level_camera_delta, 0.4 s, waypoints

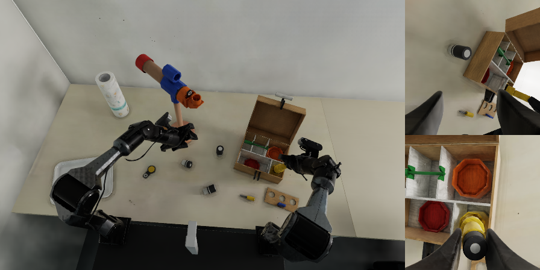R 354 860 346, -12 90 42, 92 26 -30, 22. L -45 798 414, 64 74 22, 70 -67 24, 51. Camera 1021, 1 88 48, 100 -1 0

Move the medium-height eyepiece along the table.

R491505504495501489478 L534532472509538520501
